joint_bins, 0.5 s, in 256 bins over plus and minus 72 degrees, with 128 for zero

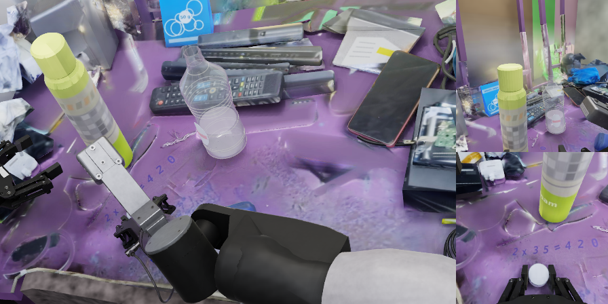R joints 39 24 -85 -94 60 23 -31, 404 117 16, 54 54 -64, 71 -71 0, 28. L joints 25 15 -19 -110 -13 6 -51, 406 212 158, 77 -61 -17, -62 -78 0, 70. Camera 6 -207 731, 56 22 -79, 12 -97 -19

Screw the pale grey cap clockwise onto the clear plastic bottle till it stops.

140 136 134 116 137 143 137 0 128 128 128 128 128 128 128 255
